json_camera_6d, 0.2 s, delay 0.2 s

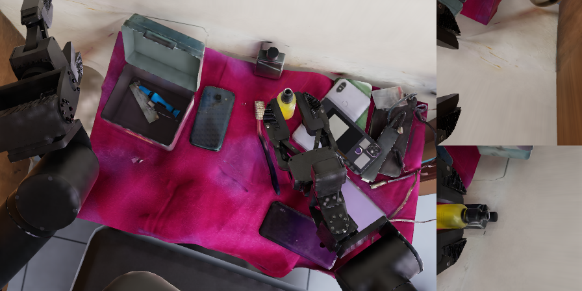R 124 -80 980, -28 -88 38, 96 -28 3, 33. L -244 -185 837, -8 -63 77, -27 -73 -63, 62. Camera 1060, 0 -15 -99
{"right": {"position": [0.124, -0.080, 0.980], "rotation": [-0.078, -0.371, -0.925, 0.958, -0.284, 0.033], "gripper": 0.033}, "left": {"position": [-0.244, -0.185, 0.837], "rotation": [-0.961, 0.252, 0.113, -0.266, -0.733, -0.626], "gripper": 0.062}}

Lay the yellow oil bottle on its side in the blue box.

{"right": {"position": [0.072, -0.073, 0.963], "rotation": [-0.141, -0.473, -0.870, 0.930, -0.364, 0.047], "gripper": 0.000}, "left": {"position": [-0.244, -0.185, 0.837], "rotation": [-0.962, 0.250, 0.112, -0.264, -0.733, -0.626], "gripper": 0.062}}
